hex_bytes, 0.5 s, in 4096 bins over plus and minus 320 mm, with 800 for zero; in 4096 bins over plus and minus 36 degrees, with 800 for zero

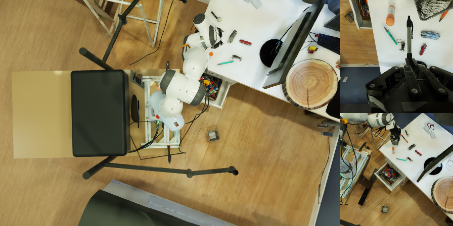R 286 1742 444, 48 86 -16, 30 1 95, 10. Camera 1982, -2 100 0, 100 2 0

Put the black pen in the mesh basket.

9028A07397DA68D7BBFFF
